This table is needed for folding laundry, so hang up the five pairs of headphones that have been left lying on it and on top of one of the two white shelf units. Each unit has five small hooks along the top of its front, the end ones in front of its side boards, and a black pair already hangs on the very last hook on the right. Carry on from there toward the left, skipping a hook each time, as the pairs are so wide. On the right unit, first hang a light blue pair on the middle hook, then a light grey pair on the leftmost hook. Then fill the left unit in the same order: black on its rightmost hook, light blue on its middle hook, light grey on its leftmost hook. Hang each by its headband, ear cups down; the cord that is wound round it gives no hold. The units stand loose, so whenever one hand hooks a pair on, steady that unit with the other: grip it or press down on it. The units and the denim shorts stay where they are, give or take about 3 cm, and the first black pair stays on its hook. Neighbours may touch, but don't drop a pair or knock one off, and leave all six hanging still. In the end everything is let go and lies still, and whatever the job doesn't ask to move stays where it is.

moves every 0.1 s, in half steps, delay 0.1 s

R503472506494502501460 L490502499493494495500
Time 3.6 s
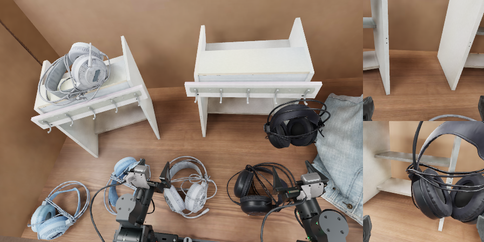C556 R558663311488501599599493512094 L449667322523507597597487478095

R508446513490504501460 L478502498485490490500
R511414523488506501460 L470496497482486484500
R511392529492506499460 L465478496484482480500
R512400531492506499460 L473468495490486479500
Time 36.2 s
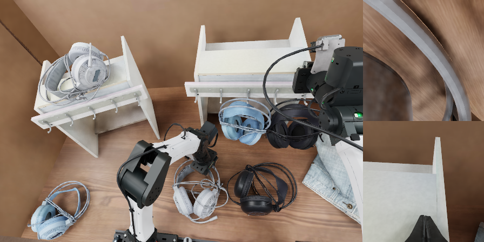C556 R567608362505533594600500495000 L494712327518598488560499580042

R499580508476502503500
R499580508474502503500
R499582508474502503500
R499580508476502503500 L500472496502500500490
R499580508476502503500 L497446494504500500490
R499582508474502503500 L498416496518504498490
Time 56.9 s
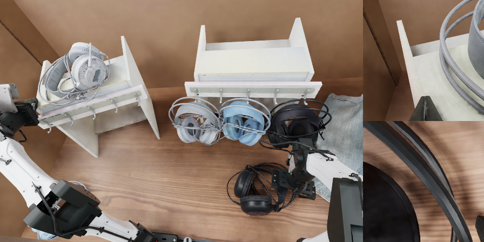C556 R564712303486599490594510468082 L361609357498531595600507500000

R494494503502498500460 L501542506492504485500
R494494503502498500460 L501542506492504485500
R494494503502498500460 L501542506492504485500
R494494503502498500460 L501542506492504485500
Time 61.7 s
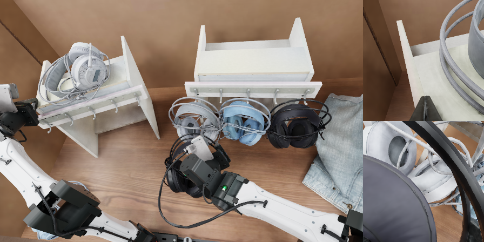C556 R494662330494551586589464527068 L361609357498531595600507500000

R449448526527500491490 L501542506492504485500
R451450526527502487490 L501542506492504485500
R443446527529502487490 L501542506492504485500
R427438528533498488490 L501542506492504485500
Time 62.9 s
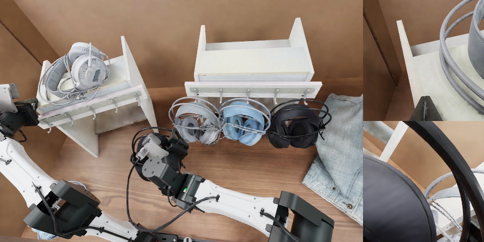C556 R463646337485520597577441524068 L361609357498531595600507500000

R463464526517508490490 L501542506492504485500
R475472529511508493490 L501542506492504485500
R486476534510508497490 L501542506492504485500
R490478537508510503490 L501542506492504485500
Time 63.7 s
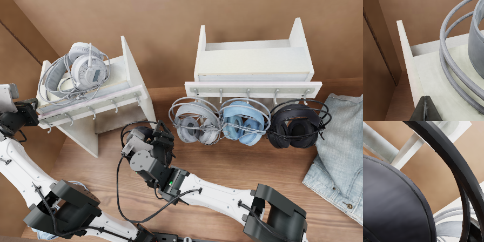C556 R453642342484512598572433520068 L361609357498531595600507500000

R498486538505508506490 L501542506492504485500
R498488534503508506490 L501542506492504485500
R501488530503506506490 L501542506492504485500
R503488524503506506490 L501542506492504485500
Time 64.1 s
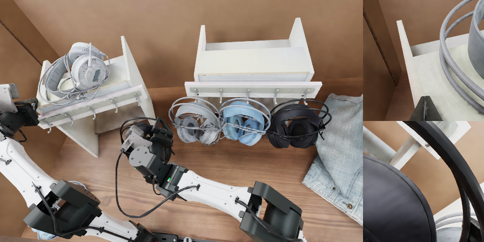C556 R453641345486512598572433519068 L361609357498531595600507500000

R504488522503506506490 L501542506492504485500
R504488522503508506490 L501542506492504485500
R504488522503508506490 L501542506492504485500
R504492518503506506490 L501542506492504485500
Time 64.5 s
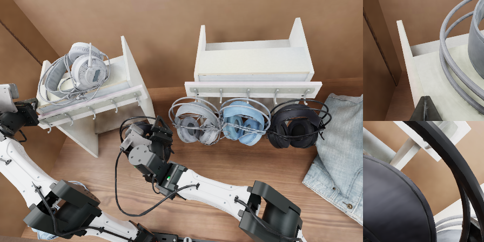C556 R452641346486512598572433518068 L361609357498531595600507500000

R505498511502504504490 L501542506492504485500
R503500506 L501542506492504485500
L501542506492504485500
L501542506492504485500
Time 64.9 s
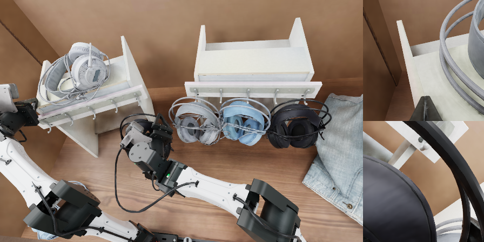C556 R453640348487511599573434517068 L361609357498531595600507500000

R502496500 L501542506492504485500
R502496500 L501542506492504485500
L501542506492504485500
L501542506492504485500
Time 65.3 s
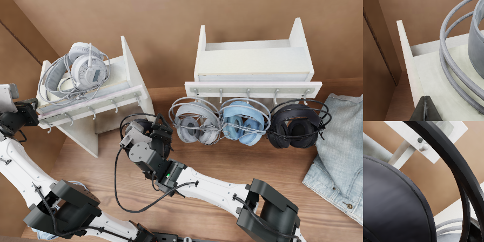C556 R453640348487510599574435517068 L361609357498531595600507500000

L501542506492504485500
L501542506492504485500
R500498520 L501542506492504485500
R501496540498500498490 L501542506492504485500
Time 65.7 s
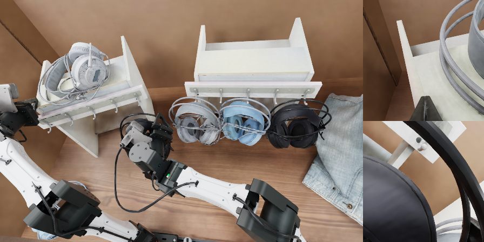C556 R453640348487510599574435516068 L361609357498531595600507500000

R496498557 L501542506492504485500
R491502561 L501542506492504485500
R482508556498494496490 L501542506492504485500
R477512545498490496490 L501542506492504485500
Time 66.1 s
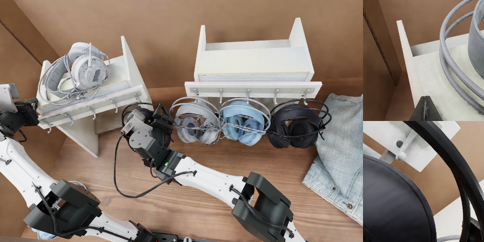C556 R454638358492510599575435512068 L361609357498531595600507500000

R479512527498490496490 L501542506492504485500
R482508518498490496490 L501542506492504485500
R484506516498492496490 L501542506492504485500
R485512512498492496490 L501542506492504485500
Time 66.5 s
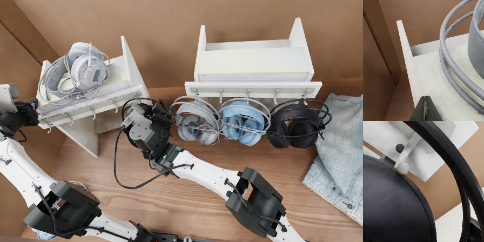C556 R452639363491510599575435513068 L361609357498531595600507500000

R489522507498492496490 L501542506492504485500
R490528501497494494490 L501542506492504485500
R490530499498494496490 L501542506492504485500
R492534497497494494490 L501542506492504485500
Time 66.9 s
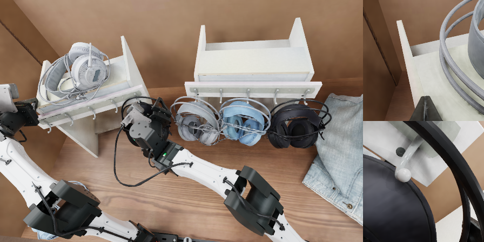C556 R452639364491509599575436513068 L361609357498531595600507500000

R493540495495494494490 L501542506492504485500
R493548493493494491490 L501542506492504485500
R493548493493494491490 L501542506492504485500
R493542493495494492490 L501542506492504485500
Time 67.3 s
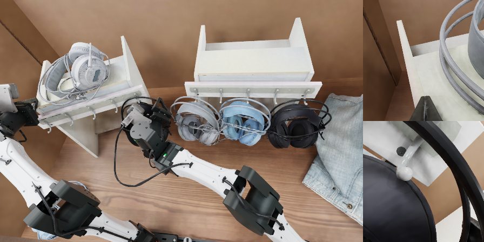C556 R452640365491508599576436513068 L361609357498531595600507500000

R493538493495494492490 L501542506492504485500
R493538493493494491490 L501542506492504485500
R491536493493492491490 L501542506492504485500
R491536493493492491490 L501542506492504485500
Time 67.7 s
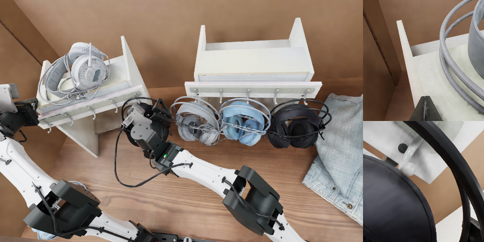C556 R452641364491508599576436513068 L361609357498531595600507500000

R493530493495494492490 L501542506492504485500
R495516494498496496490 L501542506492504485500
R495510494 L501542506492504485500
R496510496 L501542506492504485500
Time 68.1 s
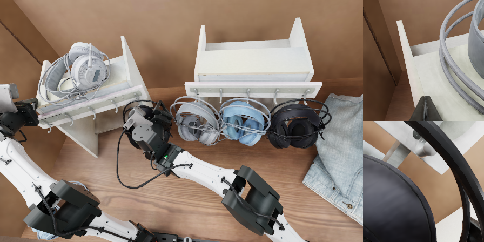C556 R451643364489510599575435514068 L361609357498531595600507500000

R498510496 L501542506492504485500
R498510498 L501542506492504485500
R498508498 L501542506492504485500
R500508498 L501542506492504485500
R500506498 L501542506492504485500
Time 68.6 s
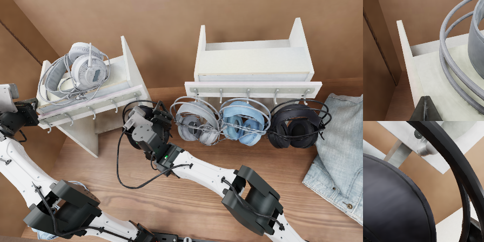C556 R451644364489510599575435515068 L361609357498531595600507500000

R500506500 L501542506492504485500
R500506500 L501542506492504485500
R500506500 L501542506492504485500
R500506500500500498524 L501542506492504485500
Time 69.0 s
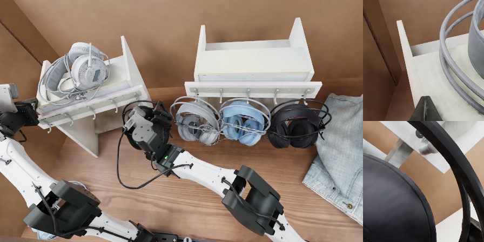C556 R451644364488510599575435515068 L361609357498531595600507500000

R500504500500500498524 L501542506492504485500
R500502500500500498519 L501542506492504485500
R500484502 L501542506492504485500
R500484504503502506500 L501542506492504485500
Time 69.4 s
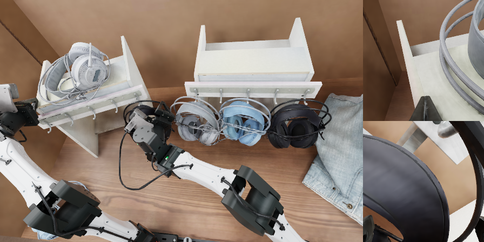C556 R451647364488513598572433518090 L361609357498531595600507500000

R500484504503502506500 L501542506492504485500
R503482488503502506500 L501542506492504485500
R503482473503502506500 L501542506492504485500
R509482457 L501542506492504485500
R511478438 L501542506492504485500
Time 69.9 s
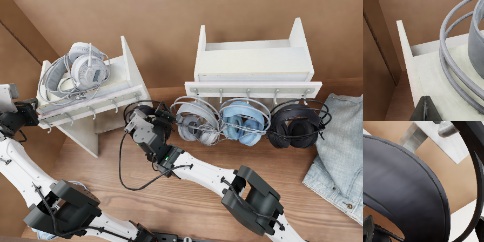C556 R451647363488512598572433517090 L361609357498531595600507500000

R511464420501500508500 L501524506492504485500
R512452410501498512500 L501506506492504485500
R514444406502496516500 L501488506492504487500
R515430438499492524500 L500478478493500491500
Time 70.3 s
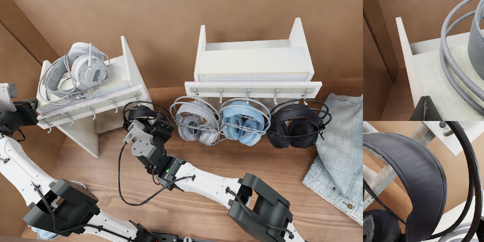C556 R451646351484513598571433521090 L361609357500535594600502500000

R517424470493490531500 L496470450491494495500
R515430490493488531500 L495464438492492499500
R505422508492480537500 L488484431488486503500
R505412526489476542500 L486510427483480506500
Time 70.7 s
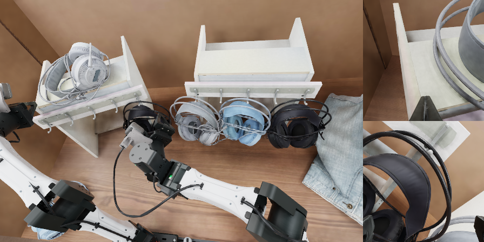C556 R451639345477515596575440527090 L363608351501543590600492502000

R505412528492482539500 L489514439485482506500
R505398528493480543500 L497520436481482506540
R503394524493476543500 L503528433479480506540
R504402522494478539500 L503530437481482506540
